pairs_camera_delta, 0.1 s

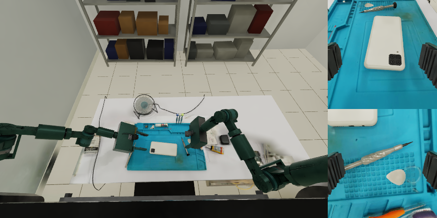R 142 189 814, -34 52 78, 9 -81 58, 80. L -110 193 784, 85 32 42, -4 83 -55, 79. Base. Camera 847, -1 -56 -83

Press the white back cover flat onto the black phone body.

R: position x=+15 y=-15 z=+2 rotation rx=+1.3 ry=+4.7 rz=-0.1 | L: position x=+0 y=+0 z=+0 grip=+1 | base forward=+0 left=+0 turn_left=+0.0
